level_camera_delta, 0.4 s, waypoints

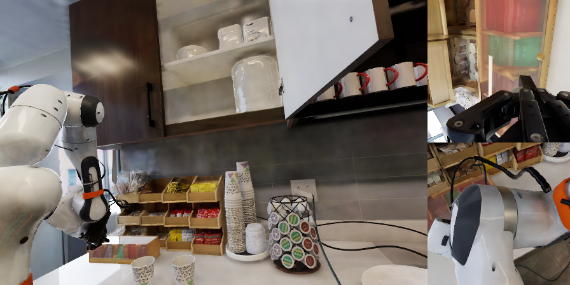R -549 333 1039, 20 62 76, -18 79 -59, 0. Camera 469, 1 -8 100, 100 10 0

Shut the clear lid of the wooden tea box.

R504498484495500499499
